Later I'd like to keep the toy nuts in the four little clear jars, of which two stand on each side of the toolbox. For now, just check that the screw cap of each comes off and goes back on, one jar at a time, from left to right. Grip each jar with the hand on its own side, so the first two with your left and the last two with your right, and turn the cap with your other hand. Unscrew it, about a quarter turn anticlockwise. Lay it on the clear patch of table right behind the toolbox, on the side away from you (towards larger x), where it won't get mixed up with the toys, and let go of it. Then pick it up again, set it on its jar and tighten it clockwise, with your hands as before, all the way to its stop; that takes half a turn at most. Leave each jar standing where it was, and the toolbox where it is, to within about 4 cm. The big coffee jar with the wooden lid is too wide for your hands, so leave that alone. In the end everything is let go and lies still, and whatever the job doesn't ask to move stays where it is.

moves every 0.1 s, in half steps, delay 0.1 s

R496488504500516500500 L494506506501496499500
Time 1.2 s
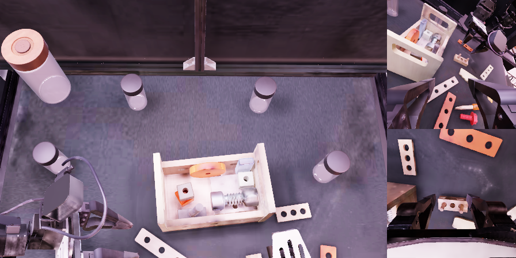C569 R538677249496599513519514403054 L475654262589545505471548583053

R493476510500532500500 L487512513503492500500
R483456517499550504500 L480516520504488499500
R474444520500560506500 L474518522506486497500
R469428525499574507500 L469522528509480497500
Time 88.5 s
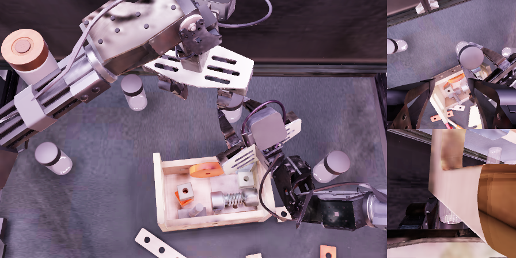C569 R513653320456522587413514453036 L500635315515599508405512529052

R453502487501524499490
R463500491501520499490
R477498497501510501490
R487492498
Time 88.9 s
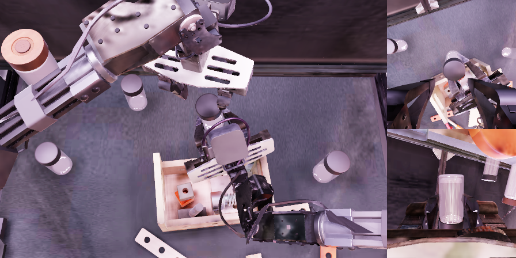C569 R505654317470523593407516466036 L500635315515599508405512529052

R493490501
R494494503
R494492503
R494492503
R496494501
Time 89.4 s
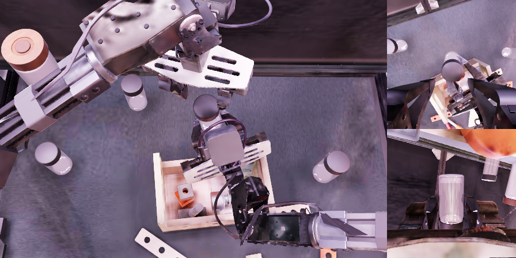C569 R505654317471522593407516467036 L500635315515599508405512529052

R497494500
hold
hold
hold
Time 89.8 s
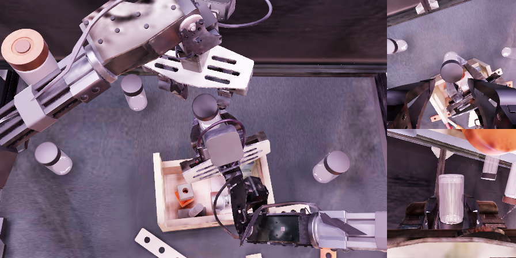C569 R504654317470522593407516466036 L500635315515599508405512529052

L501516501
L501528501
L499530501
L497520500
L497502500
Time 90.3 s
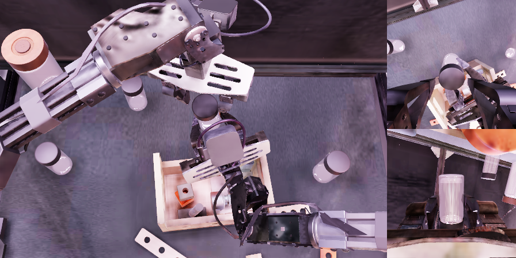C569 R504654317470522593407516466036 L501642316514599507405511529052

L497498500
L499498501
L501500501
L500502503
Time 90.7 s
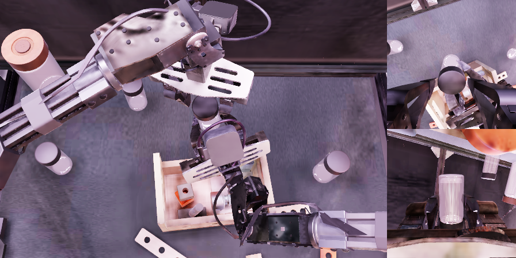C569 R504654317470522593407516466036 L502643316514599508405511529052

L500506503
L499504501
L497502503
L496500501
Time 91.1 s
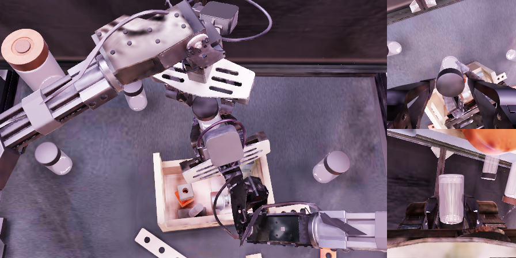C569 R504654317470522593407516466036 L502644316515599508405512529052

L496500501
L497502500
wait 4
L497496500
hold
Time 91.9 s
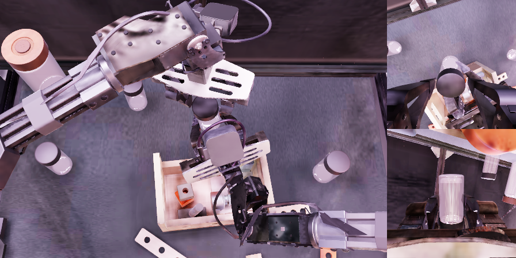C569 R504654317470522593407516466036 L502645316514599508405511529052

L500494500
L500494500
L500494500
L500494500
L500496500
L499496501
hold
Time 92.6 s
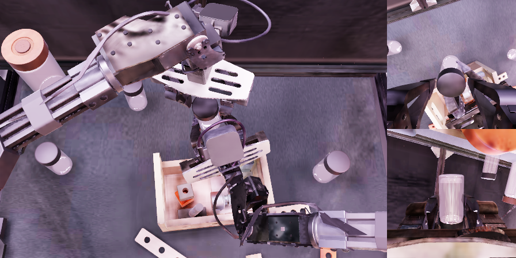C569 R504654317470522593407516466036 L502644316515599508405512529052

hold
hold
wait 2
L500502500499500501460
L500500500499500501460
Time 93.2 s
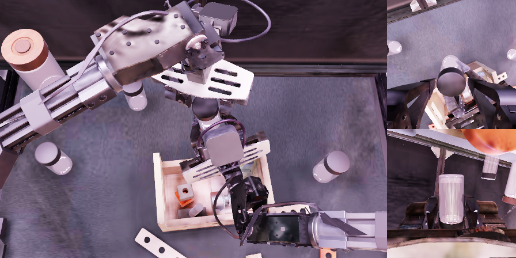C569 R504654317470522593407516466036 L502644316514599508405512529043

L501500501500500500460
L503500503500500500460
L503500503500500500460
L503500500496466499490
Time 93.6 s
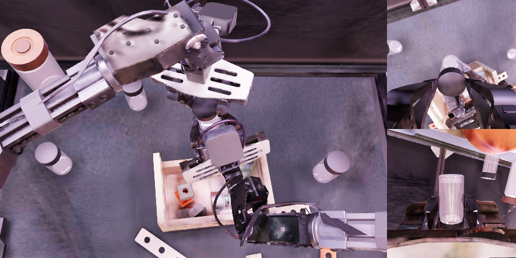C569 R504653317470521593407516466036 L502644316514599508405511529043

L503502500492432494490
L501502501489414491490
L499500499489410491490
R496502499 L496500499487410493490
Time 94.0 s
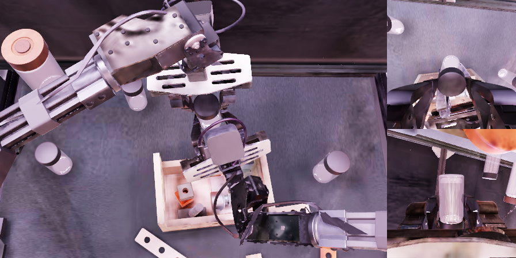C569 R505654317471522593407515467036 L501644316514599508403516479043

L497500497487410493490
R496500496 L496500499487410493490
R497500497 L497498497489412491490
L497498497489412491490
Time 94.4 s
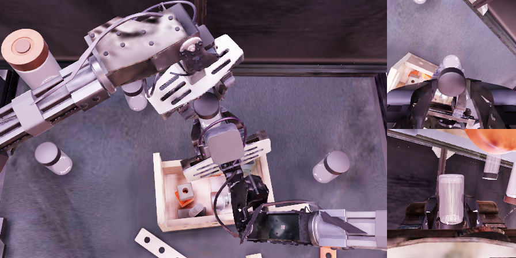C569 R505654317471522593407515467036 L501644314514599509433516428043

R497500497 L497498497489412494490
R499500496 L497494497493444496490
R499500496 L499488496499478499490
R496500496 L497480497
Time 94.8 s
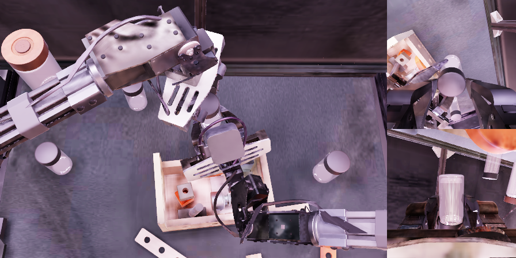C569 R505654317471521593407515467036 L501644313514599509466513407043

R496500496 L499474496
R499502496 L499466496
L496464496
R503500492501500499490 L487468510499502501490
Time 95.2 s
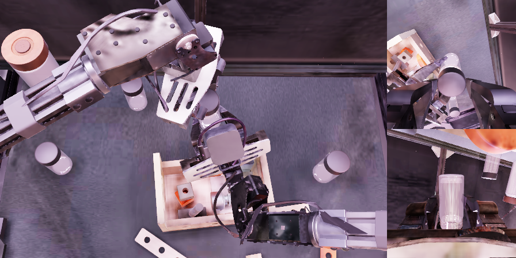C569 R504653317470521593407515466036 L501640313514599509466514407043

R514500497 L480466525
R521496496 L476482538497504503490
R527494493501504496490 L471500551
R530482490 L478522546497502506490
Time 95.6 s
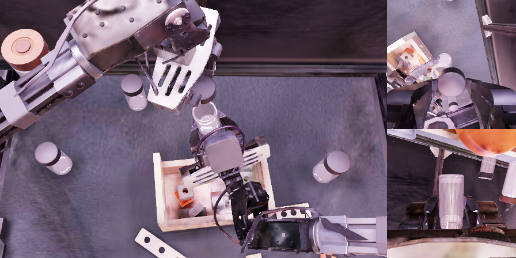C569 R504653314469521593408516465036 L499633317515598509464514408043

R530476488503504500490 L485542539496504507490
R527472479 L498572530496506510490
R527470473 L510596524496506510490
R526474463 L520626517494508511490
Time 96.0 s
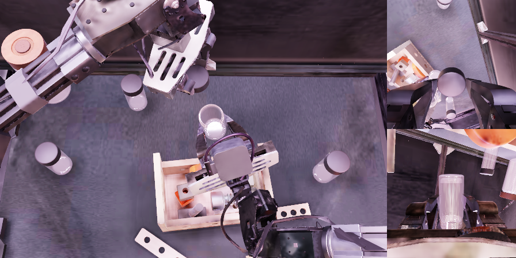C569 R507649310469520593407517466036 L497639323513599507461512409043

R527484456 L524648510494508514490
R525490454497504500490 L524650504494508514490
R523494455 L524642499493508513490
R523498463 L520626495494508511490
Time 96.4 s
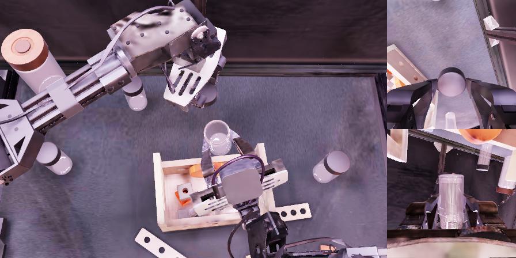C569 R509646300469520593407515466036 L502663326508600504457507410043

R522500468 L521614490494508511490
R520500475 L520592492497508508490
R519500476499502499490 L517578492497506506490
R519502485 L513562493497506506490
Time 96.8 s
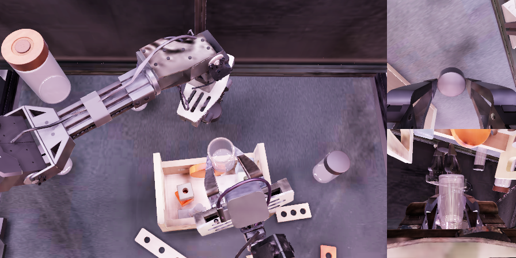C569 R510645293469520593407515466036 L505680325503600501454503411043

R516502487 L509552497499506504490
R517502497 L501536493
R514502503 L499530490
R514502509 L494526491
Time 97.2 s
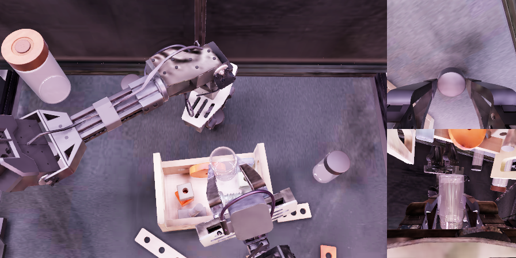C569 R510645291468521593407515465036 L506686326503600501452502412043

R513502510 L496520490
R513502510 L497518491
R513502510 L499518493
R511500509 L499518493
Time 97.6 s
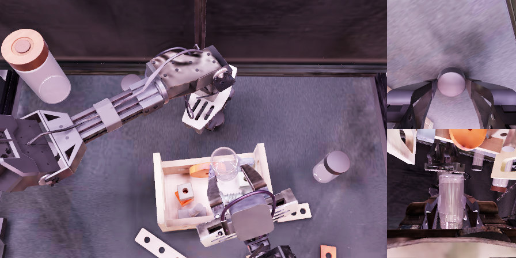C569 R511646291469521593407515466036 L506688326503600501452502412043

R507500507 L499510493
R504502504 L499508493
R503502506 L499506493
R503502506 L499506493
L499508493
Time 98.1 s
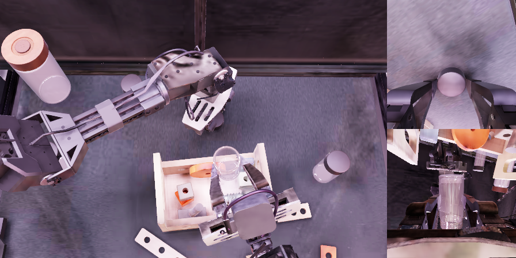C569 R512646292470521593407516466036 L506689325502600501452502412043

L497504497
hold
hold
hold
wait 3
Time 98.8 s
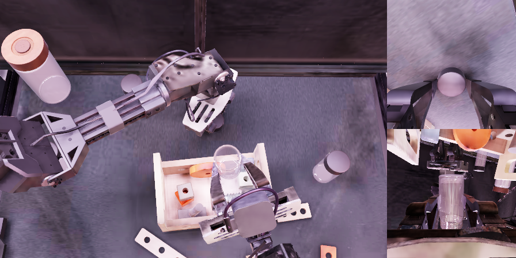C569 R512646292470521593407516467036 L506689325502600501451501413043

hold
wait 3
L501498501500500500514
L501498501500500500510
L503498500500500500509
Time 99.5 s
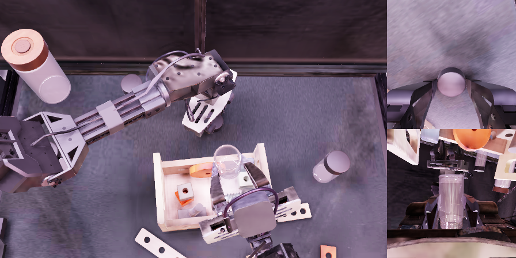C569 R512646292470521593407516466036 L506690325501600500451501413051

hold
hold
hold
hold
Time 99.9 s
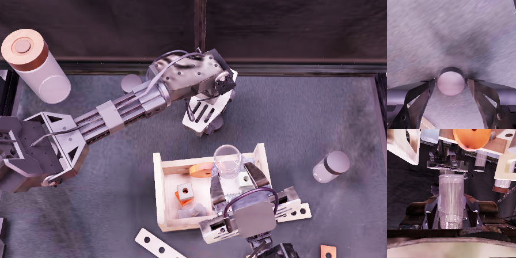C569 R512646292470521593407516466036 L506689325501600500451501413052

L504490501
L506480503503500497500
L504474504
L506466503503498494500
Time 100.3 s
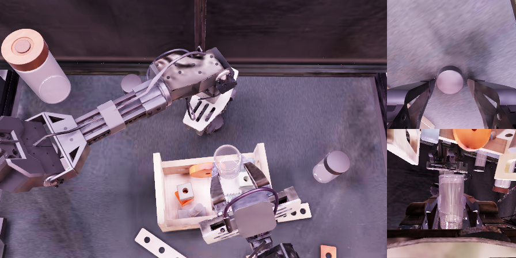C569 R512646292470521593407516466036 L506688325501600501451501413052

L506456503504500493500
L506450503506500492500
L503460500504500493500
L501474499
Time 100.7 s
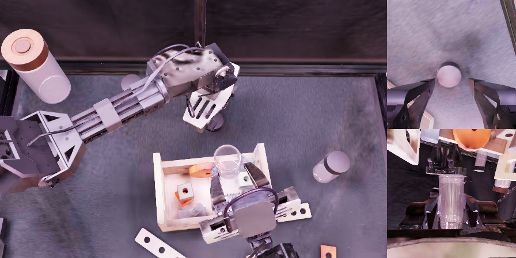C569 R512646292470521593407516466036 L507684326504600503451505413052

L500484500
L499486499
L499486499
L499486499
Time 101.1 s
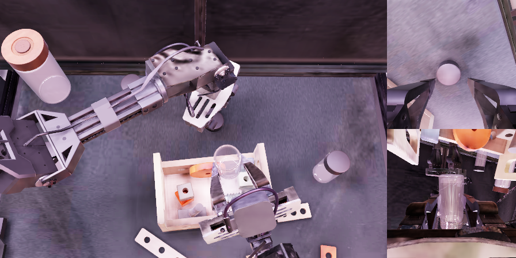C569 R512646292470521593407516466036 L507683326505600503451505413052

L500486500
L500494500
hold
hold
